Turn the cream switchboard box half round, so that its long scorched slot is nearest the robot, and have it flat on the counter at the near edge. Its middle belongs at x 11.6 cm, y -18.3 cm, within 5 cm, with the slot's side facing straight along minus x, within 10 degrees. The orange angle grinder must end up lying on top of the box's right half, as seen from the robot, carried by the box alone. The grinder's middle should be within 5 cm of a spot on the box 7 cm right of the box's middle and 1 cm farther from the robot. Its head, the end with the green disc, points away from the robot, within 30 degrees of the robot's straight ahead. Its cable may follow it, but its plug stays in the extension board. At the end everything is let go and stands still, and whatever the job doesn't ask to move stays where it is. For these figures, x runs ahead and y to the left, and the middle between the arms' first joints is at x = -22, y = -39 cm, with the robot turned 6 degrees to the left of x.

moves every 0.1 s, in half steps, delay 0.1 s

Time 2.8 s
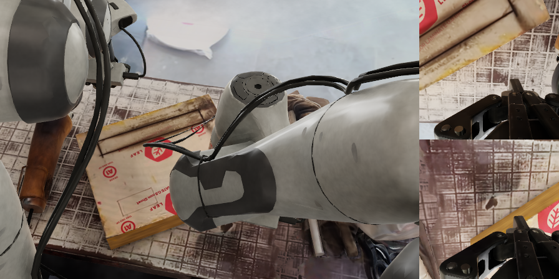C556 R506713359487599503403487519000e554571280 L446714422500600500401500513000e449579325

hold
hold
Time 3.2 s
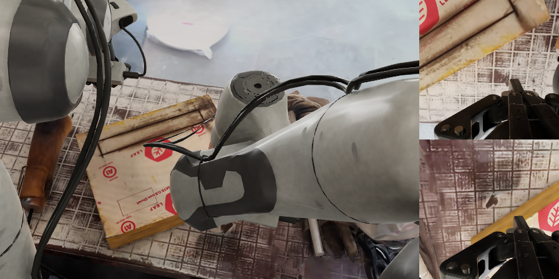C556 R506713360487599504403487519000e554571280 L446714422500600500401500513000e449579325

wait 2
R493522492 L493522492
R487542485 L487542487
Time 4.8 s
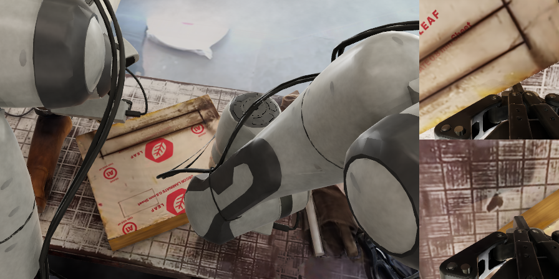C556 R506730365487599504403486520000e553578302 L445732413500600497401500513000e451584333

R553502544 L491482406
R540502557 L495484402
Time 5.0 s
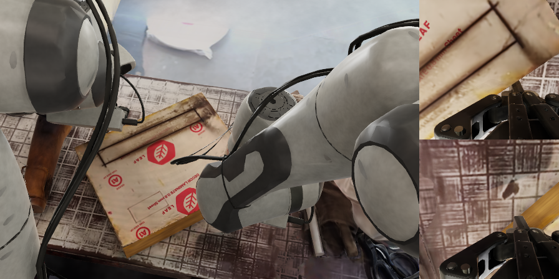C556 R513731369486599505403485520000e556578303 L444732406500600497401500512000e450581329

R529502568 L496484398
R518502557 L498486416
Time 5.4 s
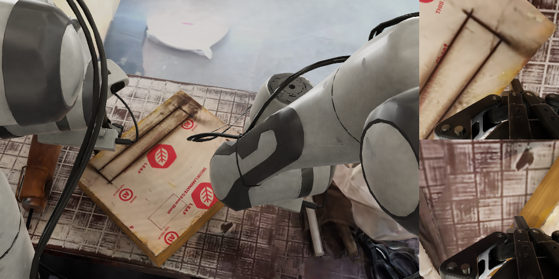C556 R518731377485599506404484521000e558580307 L442732396500600497401501511000e448578323

R507506564494494498500 L508486421506504502500
R501508574494494498500 L516486415506504502500
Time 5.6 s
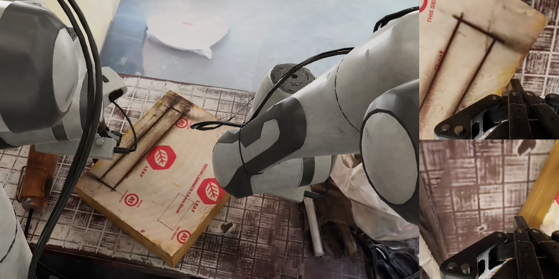C556 R520731382485599505404484522000e559581309 L442732391501600497401501511000e448577320

R496512581490492497500 L522486412
R495512563492492497500 L523486428
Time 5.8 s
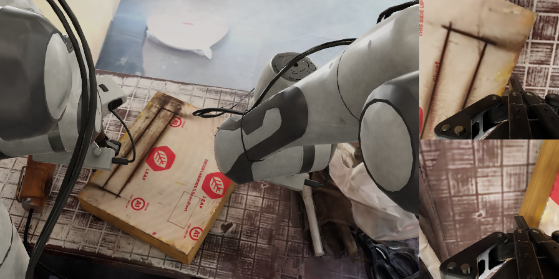C556 R520731387485599505404484522000e559582312 L443732386500600497401501513000e447576317

R489512571488494495500 L532486423
R484514575485494493500 L540486419
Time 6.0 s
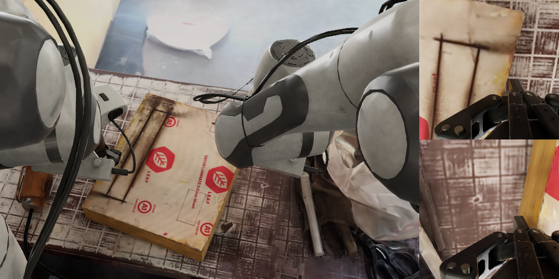C556 R520731393486599503403485521000e560584315 L443732381500600497401501513000e447575315

R482512559487494493500 L535486433
R475510568487496493500 L545486430504498500500
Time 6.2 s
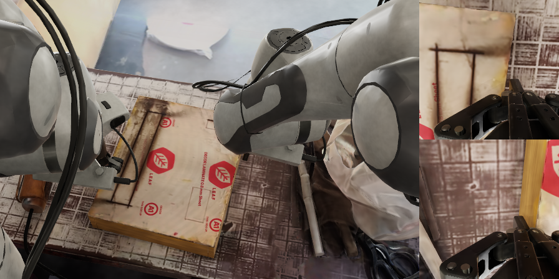C556 R520731398487599501403487520000e560587318 L445732377500600497401500514000e447574312

R469510572483496491500 L553486428
R472510556485498491500 L546486442
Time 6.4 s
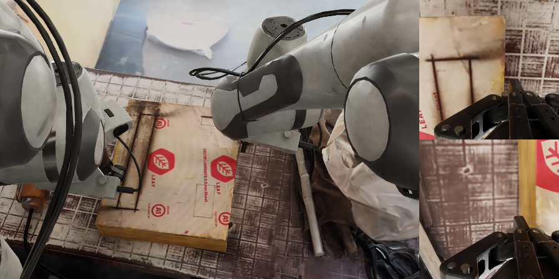C556 R519731403488599499403488520000e559589322 L447732372500600496401501513000e446573309

R461510563485498491500 L556488440502498502500
R451514566483498491500 L562488437502498502500
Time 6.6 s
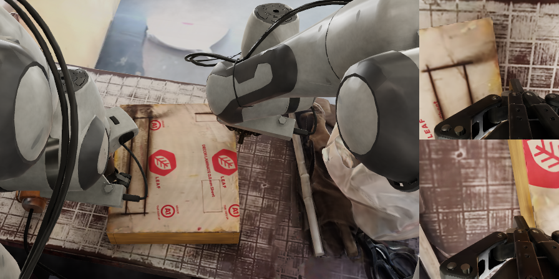C556 R518731408489599496403490520000e558592325 L450732368500600495401501513000e447572307

R458512549485498491500 L552488450
R444514550483496491500 L560488445500500502500
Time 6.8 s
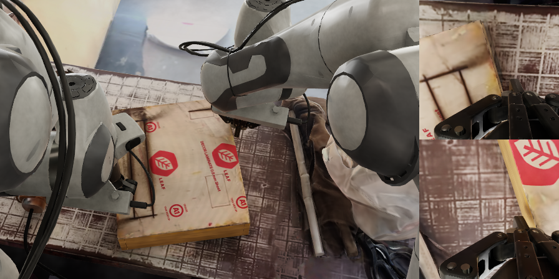C556 R515731412490599493402492520000e557596328 L453732365500600494401501513000e447572305

R433518549483496489500 L564486445498500504500
R443516536485496491500 L553486456
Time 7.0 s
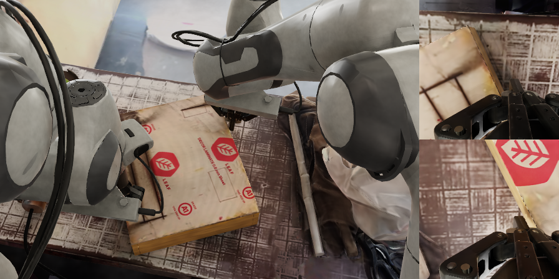C556 R512732416492599490402494520000e555599331 L457733361500600492401501513000e448572304

R428514531485498491500 L559486454500498504500
R418514524485498491500 L563486453500498504500
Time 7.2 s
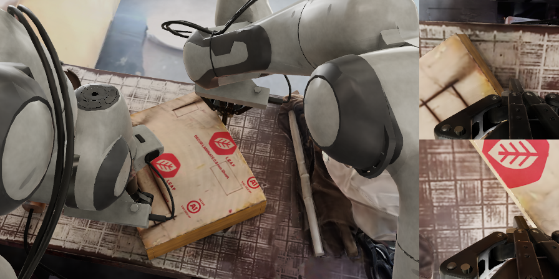C556 R508732420493599488402496520000e553604334 L461733358499600490401500514000e449572303

R433512515487498493500 L551486462
R420510506487496493500 L555486460502498504500
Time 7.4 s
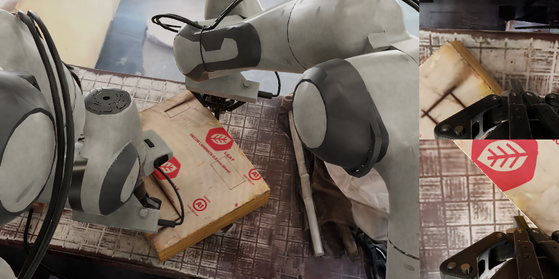C556 R504733422494599486402497521000e550607336 L464733355498599489401499514000e449571302

R413508496487496493500 L559486458502496504500
R429506491489496493500 L548486466504496504500
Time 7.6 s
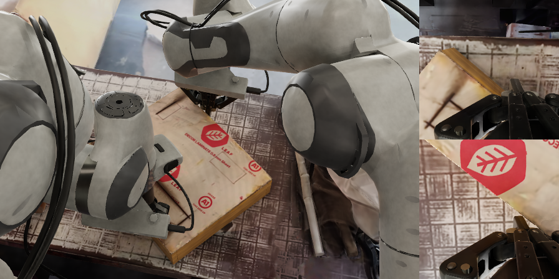C556 R499733423494599484402498521000e548611338 L468733353497599488401498515000e450571301

R420504480491496493500 L549486464504496504500
R413502468491496493500 L549486464504496504500
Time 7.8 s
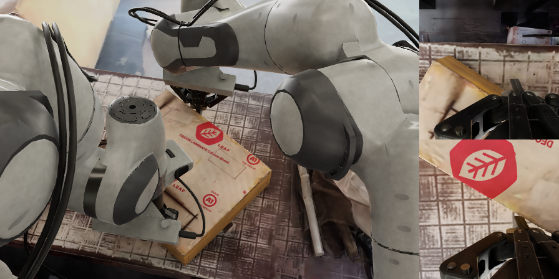C556 R494733424495598483402499520000e545614339 L472733350496599487401497515000e451571300

R432502469491496493500 L538486471504496504500
R431500459492496495500 L536486469504496504500
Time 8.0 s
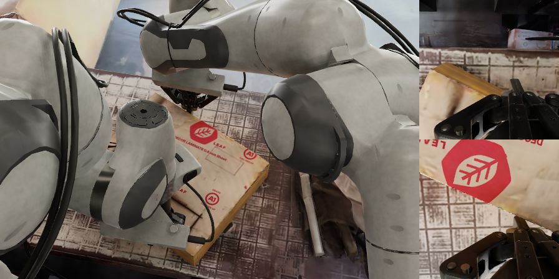C556 R489733423496598483402499520000e543615339 L475733348494599486401497515000e452571299

R438502452494496494500 L530486470504496504500
R442502448494496494500 L526486468504496504500
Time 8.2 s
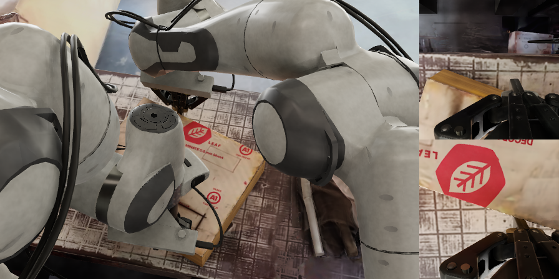C556 R484733422496598482402500520000e540616339 L477733345493599486401496515000e453571299

R454502453494496496500 L518486477504496504500
R462502451494498496500 L512486475504496504500
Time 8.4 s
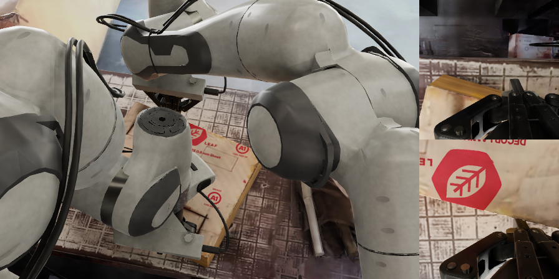C556 R481733420496598482402500520000e539616338 L479733343492599485401495515000e453571298

R468502452494498496500 L506486475502494504500
R472502450494498496500 L504486476502494504500
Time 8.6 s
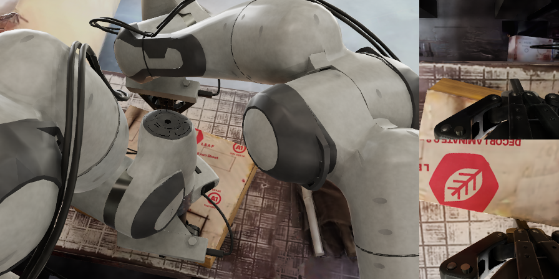C556 R478733419497598482402500520000e538616338 L480732342492598484401494515000e453571298

R474502448494496496500 L502488476502496504500
R476502448494496496500 L500488476
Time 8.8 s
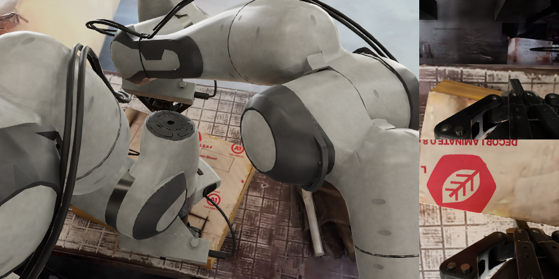C556 R477733418497598482402501520000e537616338 L480732341491598483401493515000e453571297

R482500453494496498500 L499490480
R484498453494498498500 L496490478502496504500
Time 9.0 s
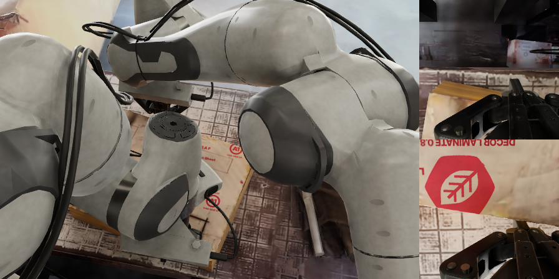C556 R476734417497598482402501520000e537616337 L481732340490598483401493515000e453571297

R486498451494498498500 L494490476502496506500
R486498447494498498500 L494490474500496506500
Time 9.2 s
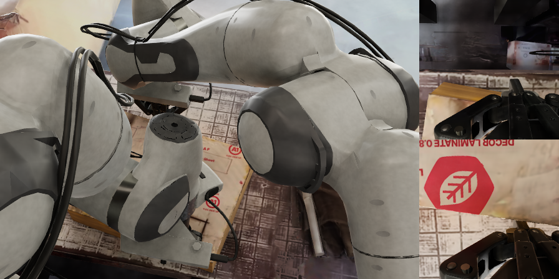C556 R475734416497598481402501520000e536616337 L481732339490598482401492515000e453571296

R486496451 L495490480502496504500
R489494455 L495490486504496504500
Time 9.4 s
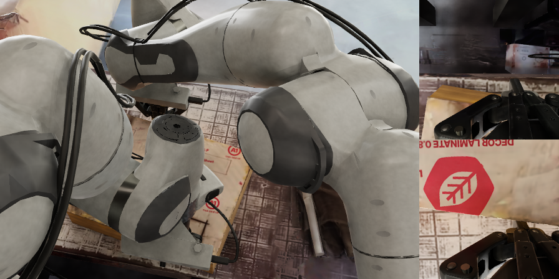C556 R474734415497598481402501520000e536616337 L480732337489597481402492515000e453571296

R491492461 L495490490504496502500
R493492462 L497490490506496502500
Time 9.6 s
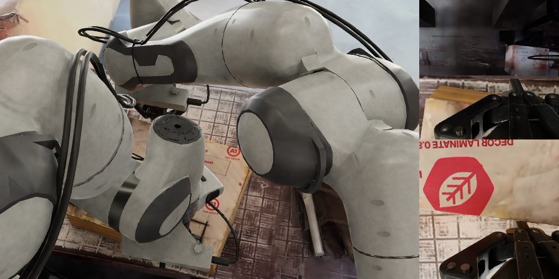C556 R474734414497598481402501520000e536616337 L480732337488597480402491515000e453571296

R495492462 L497490492506496502500
R493492462 L497490492506498502500
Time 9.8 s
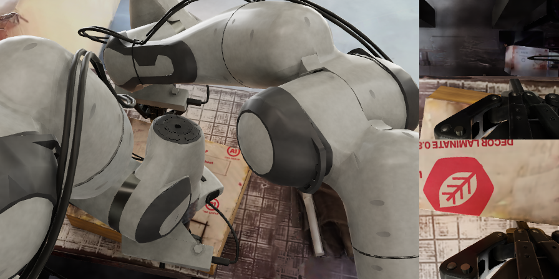C556 R474734414497598481402501520000e536616337 L480732337488597480402491515000e453571296

R495492466 L495492492
R498494476 L496494494
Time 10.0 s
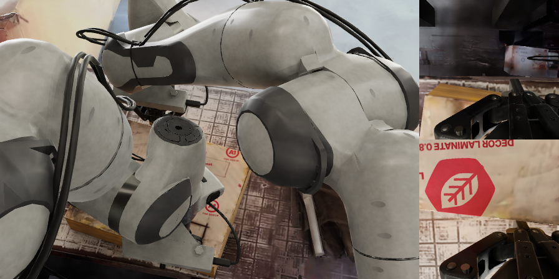C556 R473734412497598480402501520000e536615336 L480732336488597481401491514000e453571295

R503498486 L498494500
R506500496 L500496504
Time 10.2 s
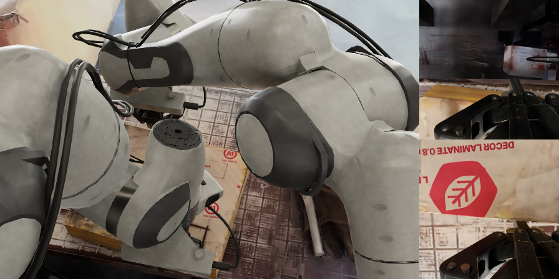C556 R473733410498598479402502519000e536614335 L480731335488598482401490514000e452570293

R504502500 L500500506
R502504502 L502502506
